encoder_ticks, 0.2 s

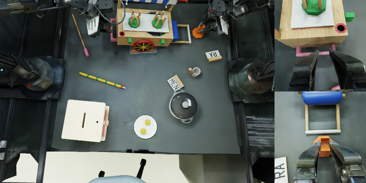R joints -77 7 49 66 49 -133, 245 -257 49, -5 70 -71, 100 8 1, 16. L joints 42 -9 41 -36 34 64, 193 155 124, 4 -57 -82, -100 -7 0, 20. Camera -239 26 818, 22 1 -97, 2 -100 -1
1169,2126,2602,2801,2605,536,16,2527,1948,2510,1636,2440,2770,20

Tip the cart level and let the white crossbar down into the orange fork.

1169,2126,2602,2801,2605,536,0,2526,1978,2532,1593,2402,2819,20
